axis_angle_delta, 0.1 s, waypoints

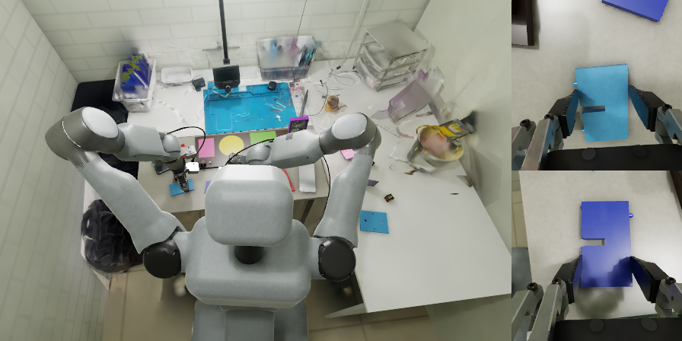R 371 139 11, 2 49 -87, 100 -2 1, 56. L 374 297 12, 0 0 -100, -94 -35 0, 56. Camera -187 -14 1140, 50 1 -87, 4 -100 1

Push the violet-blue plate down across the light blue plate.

right position: -0.1 0.0 0.9; rotation: 0.94 0.33 -0.02 0.4; gripper: 1.6
left position: -0.1 -0.1 0.8; rotation: -0.39 0.81 0.43 0.3; gripper: 1.5
